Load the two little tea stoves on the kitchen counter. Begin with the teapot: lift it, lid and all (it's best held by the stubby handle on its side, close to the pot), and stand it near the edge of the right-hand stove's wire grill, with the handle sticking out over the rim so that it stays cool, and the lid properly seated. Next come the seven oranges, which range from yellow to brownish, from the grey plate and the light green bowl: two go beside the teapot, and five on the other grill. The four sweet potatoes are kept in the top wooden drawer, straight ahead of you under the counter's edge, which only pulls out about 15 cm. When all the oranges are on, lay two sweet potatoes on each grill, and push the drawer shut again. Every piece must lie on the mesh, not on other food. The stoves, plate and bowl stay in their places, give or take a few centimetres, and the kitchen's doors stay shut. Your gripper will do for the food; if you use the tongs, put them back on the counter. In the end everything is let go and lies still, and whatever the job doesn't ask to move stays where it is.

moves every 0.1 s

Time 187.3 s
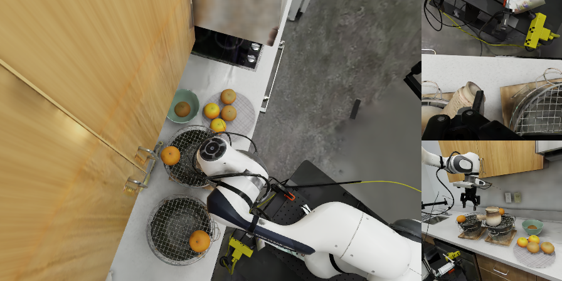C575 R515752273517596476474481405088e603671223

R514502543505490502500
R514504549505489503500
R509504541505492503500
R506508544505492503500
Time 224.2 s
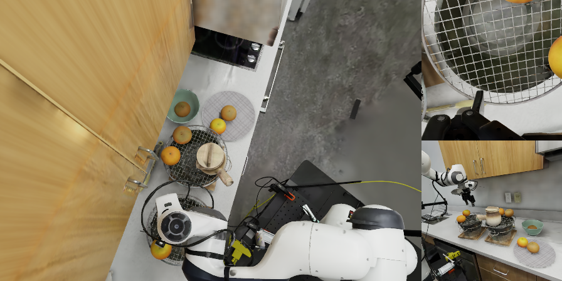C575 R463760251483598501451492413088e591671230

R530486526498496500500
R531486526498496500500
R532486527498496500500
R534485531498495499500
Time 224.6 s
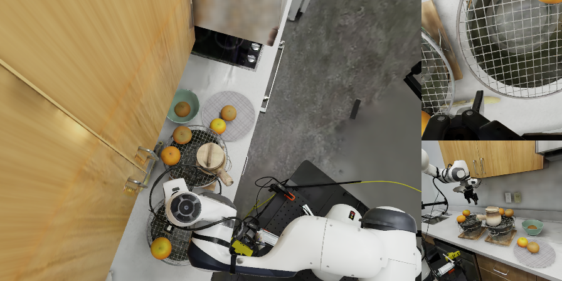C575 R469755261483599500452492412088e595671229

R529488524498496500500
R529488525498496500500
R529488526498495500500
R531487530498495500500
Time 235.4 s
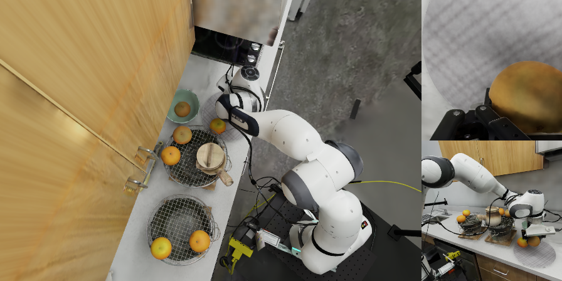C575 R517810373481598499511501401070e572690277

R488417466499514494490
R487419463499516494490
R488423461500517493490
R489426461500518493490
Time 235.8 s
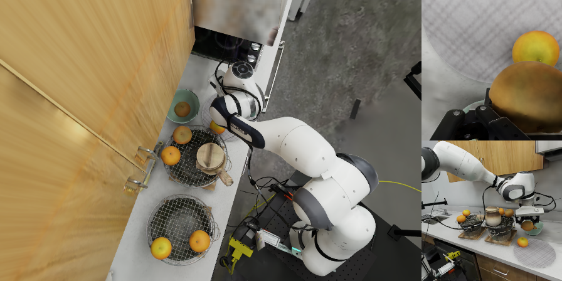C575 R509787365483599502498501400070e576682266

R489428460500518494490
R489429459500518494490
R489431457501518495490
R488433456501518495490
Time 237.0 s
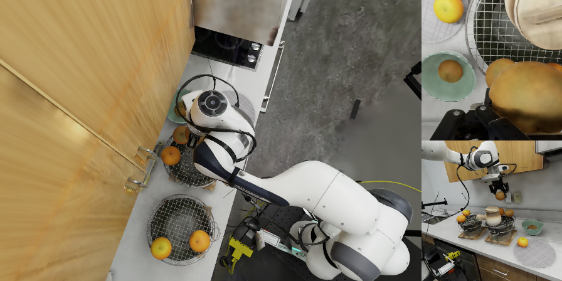C575 R485742324483598508462502407070e589672241

R505487470502510497490
R506490466502510498490
R505491459502510499490
R507491468502508499490
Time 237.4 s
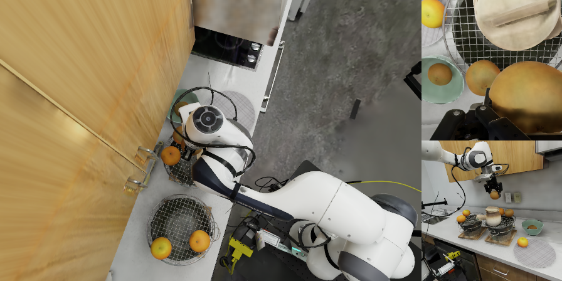C575 R482740313483598508458500409070e592671237

R507495467502508500490
R507499467502509500490
R505503462502509501490
R505502470502508501490
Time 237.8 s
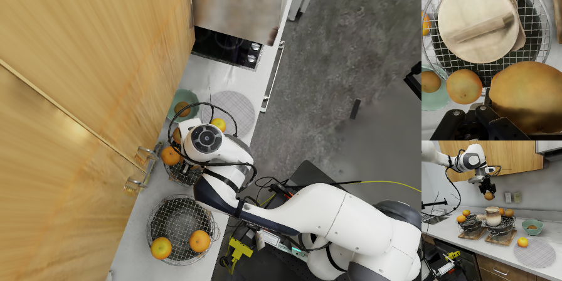C575 R481741303483598508454499411070e595671234

R503505469502507502490
R502507468501508502490
R500511463501508503490
R501507471501507503490
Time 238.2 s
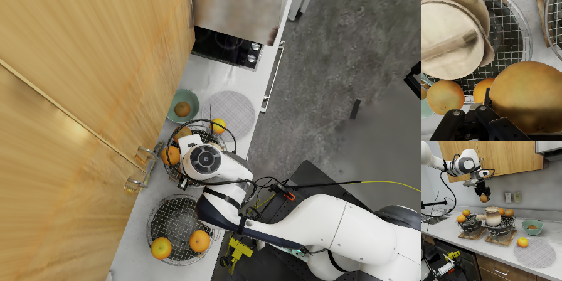C575 R479746291482598509451499413070e598671230

R499509469500507503490
R496510468499507503490
R493513464499507503490
R494509471499506502490
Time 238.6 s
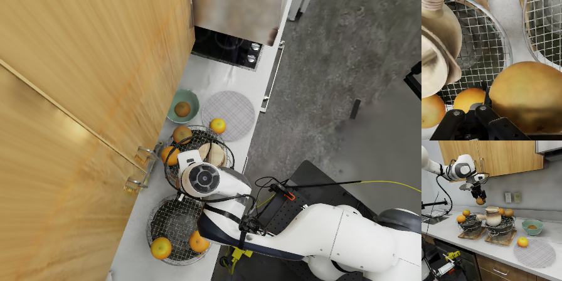C575 R477751282480598509449497414070e599671228

R490509471499506502490
R486509471499506502490
R481512468499506503490
R484509474499505502490
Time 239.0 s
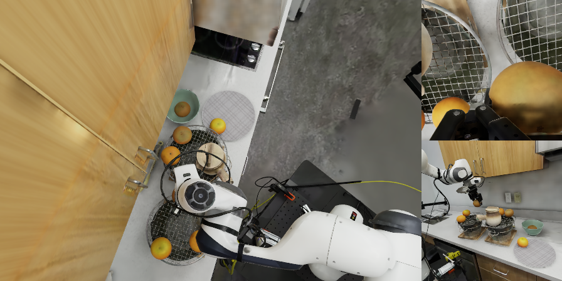C575 R473756272479597509447496415070e598671227

R480511475499505501490
R476512476499505501490
R470514473500505501490
R474510480500505500490
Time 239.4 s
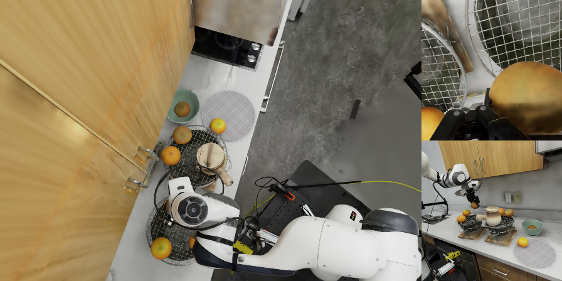C575 R467761264478597508446494416070e594671228

R471509481501505500490
R467508483501505500490
R461509480502505500490
R467506485502504499490
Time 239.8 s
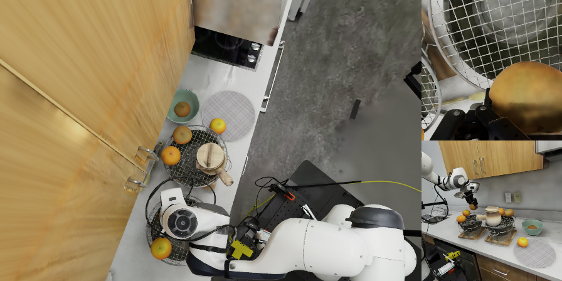C575 R460766256478597507445494417070e588671231

R464508485502504499490
R462510485502504499490
R463509487502504499490
R464513488502504499490
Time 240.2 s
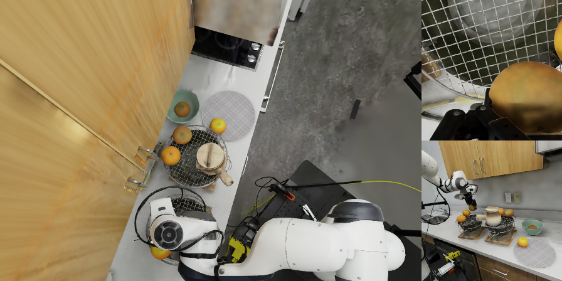C575 R452771250479597507445495417070e580673234

R467515491502504500490
R473511496502504500490
R480512500502504500490
R485510504502504500490
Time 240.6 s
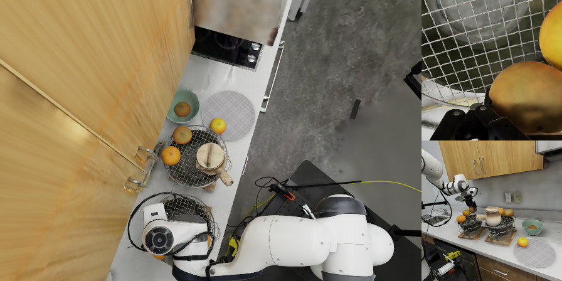C575 R447777247480598507444494417070e574675237

R488509506503504500490
R490507506503504501490
R491506506503504501490
R493505505503503501490
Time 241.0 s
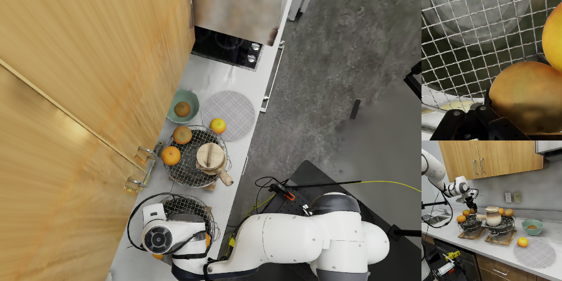C575 R446780247479598507444494417070e571676238

R494505505503503500490
R495506505503503500490
R496505506503504500490
R496502506503504501490
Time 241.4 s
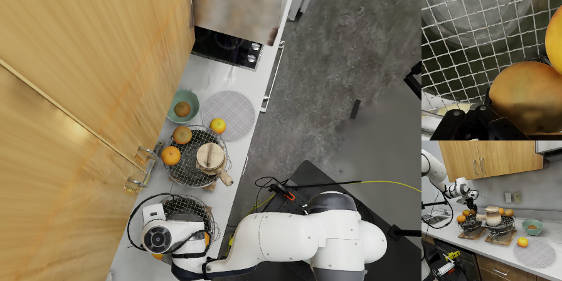C575 R445783247480598507444494417070e570677239

R496500506503504501490
R497499506503503501490
R497499506503503500490
R497499506503503500490
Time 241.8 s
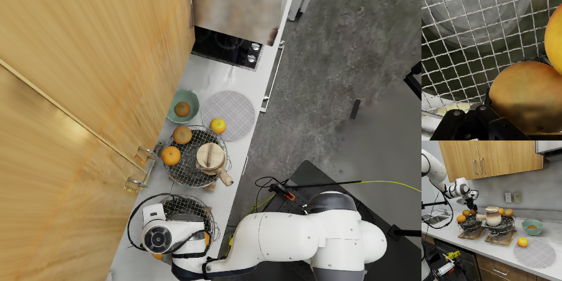C575 R445783247479598507444494417070e570677239

R497499506503503500490
R498499506503503500490
R498499505
R498499504
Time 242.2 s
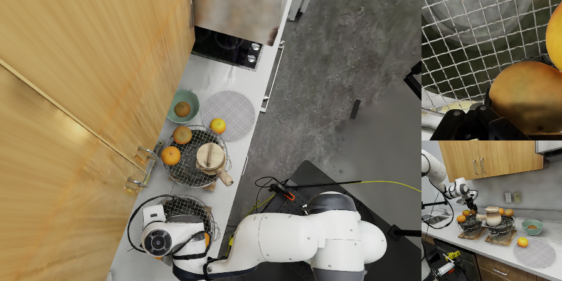C575 R445783248479597510442496419070e570677239

R498499503
R498500502
hold
hold
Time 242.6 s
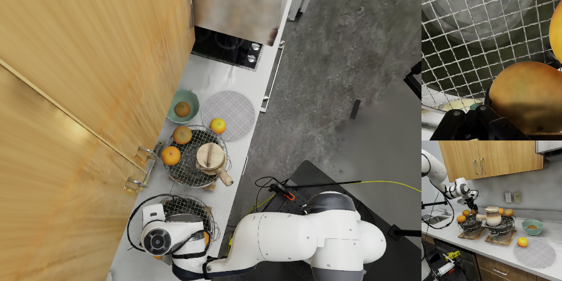C575 R445783249479597510442496419070e569677239

hold
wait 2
R501499499
R502499499
R502499499
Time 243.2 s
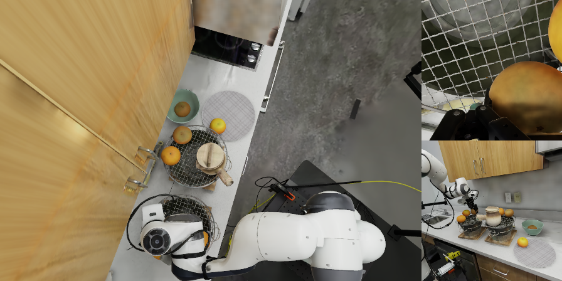C575 R444783249479597510442496419070e569677239

R502500499
hold
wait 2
R501500499500500500518
R501500499500500500518
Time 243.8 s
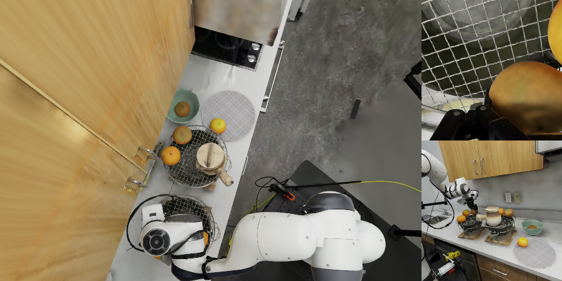C575 R444783249480597510442496419073e569677239

R501500500499500500518
R501499500499500500512
hold
hold
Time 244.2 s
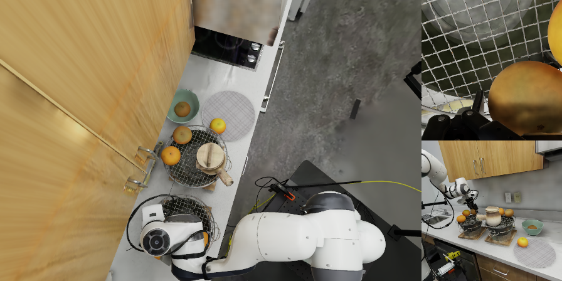C575 R444783249480597510442497419088e569677239

hold
hold
hold
hold
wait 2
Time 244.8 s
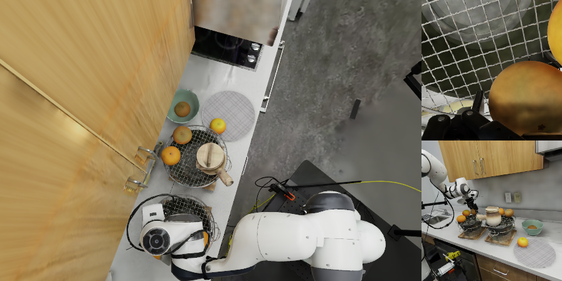C575 R445783249480597510441496419088e569677239

R502487499
R503475499
R507465502
R511460505501498501500
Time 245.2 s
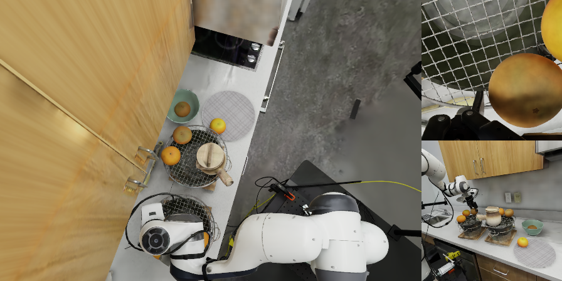C575 R445777249479597509441495419088e572676238

R520462514502497502500
R529466522502496502500
R536472529502495503500
R540477533502495503500
